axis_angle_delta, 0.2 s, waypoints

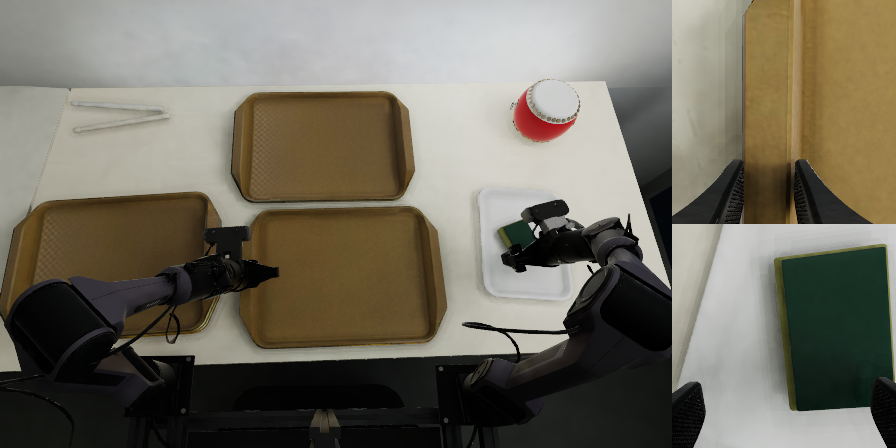R 278 -430 67, 21 17 -96, 32 -94 -10, 88. L 220 162 38, 30 -7 -95, 7 -99 10, 27. Camera -12 -13 942, 36 -1 -93, 3 -100 2

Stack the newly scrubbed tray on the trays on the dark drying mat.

right position: -0.7 4.5 0.4; rotation: 0.79 0.16 -0.59 5.7; gripper: 8.2
left position: -0.2 0.1 -0.2; rotation: 0.29 0.91 0.28 0.6; gripper: 0.0
